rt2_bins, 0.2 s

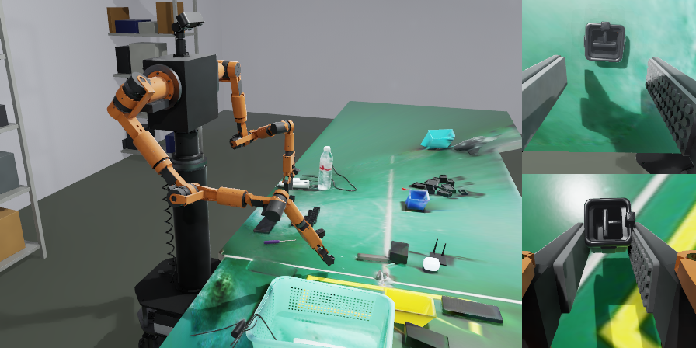R 664 -232 54, 42 36 -83, 66 -75 1, 27. L 351 349 52, 0 0 -100, -1 -100 0, 54. Camera 935 -1682 909, -32 88 -34, 94 34 0

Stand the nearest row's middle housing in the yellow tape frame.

0 151 68 131 130 124 90 187 128 128 128 128 128 128 59
